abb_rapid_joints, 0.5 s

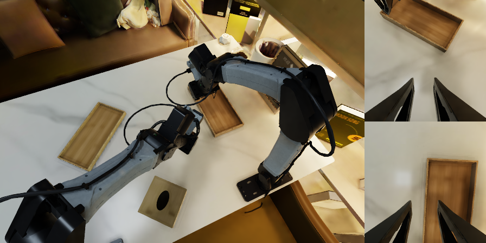R joints 13 101 74 -41 3 9, 397 -225 91, 38 4 -93, 6 -100 -1, 46. L joints -60 108 76 -22 -1 -2, 242 -112 93, 31 -51 -80, -85 -53 1, 36. Camera -10 19 710, 44 -19 -88, -39 -92 0
T_ROB_R: MoveAbsJ [13.2,100.9,73.7,-40.9,2.7,9.0], vmax, fine, tool0;
T_ROB_R: g_MoveTo 45.6;
T_ROB_L: MoveAbsJ [-60.3,107.6,76.1,-21.7,-0.8,-2.4], vmax, fine, tool0;
T_ROB_L: g_MoveTo 35.6;

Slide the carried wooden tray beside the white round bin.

T_ROB_R: MoveAbsJ [13.8,105.1,65.2,-29.6,4.9,13.0], vmax, fine, tool0;
T_ROB_R: g_MoveTo 46.1;
T_ROB_L: MoveAbsJ [-50.2,108.8,76.6,-23.1,-23.5,-29.5], vmax, fine, tool0;
T_ROB_L: g_MoveTo 36.4;
